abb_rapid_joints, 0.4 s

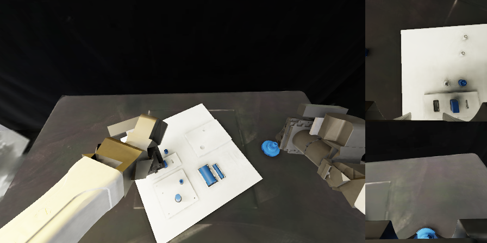R joints -9 83 46 3 1 0, 391 -317 92, 81 -15 -56, -18 -98 0, 26. L joints -26 96 70 -43 -22 -42, 330 131 75, 45 19 -87, 35 -94 -3, 50. Camera 173 26 553, 56 -3 -83, -7 -100 -1
T_ROB_R: MoveAbsJ [-9.3,83.2,45.6,3.4,0.6,0.3], vmax, fine, tool0;
T_ROB_R: g_MoveTo 26.3;
T_ROB_L: MoveAbsJ [-25.5,96.3,70.0,-43.4,-21.5,-41.7], vmax, fine, tool0;
T_ROB_L: g_MoveTo 50.2;

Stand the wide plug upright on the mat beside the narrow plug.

T_ROB_R: g_MoveTo 27.2;
T_ROB_L: MoveAbsJ [-36.8,101.4,78.3,-50.3,-27.5,-57.1], vmax, fine, tool0;
